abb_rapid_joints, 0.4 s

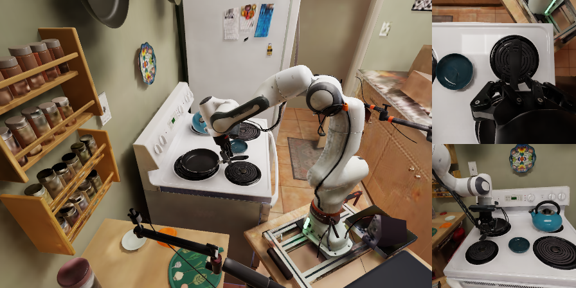R joints -5 10 44 -116 -14 103 -12, 403 265 74, -21 -30 -93, -83 56 1, 59. Camera -442 732 847, 74 -34 -58, -41 -91 0
MoveAbsJ [-5.5,9.8,44.1,-115.7,-13.5,103.5,-11.7], vmax, fine, tool0;
g_MoveTo 58.6;

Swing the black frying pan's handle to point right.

MoveAbsJ [-5.6,9.4,44.0,-117.0,-13.8,106.1,-11.3], vmax, fine, tool0;
g_MoveTo 5.3;
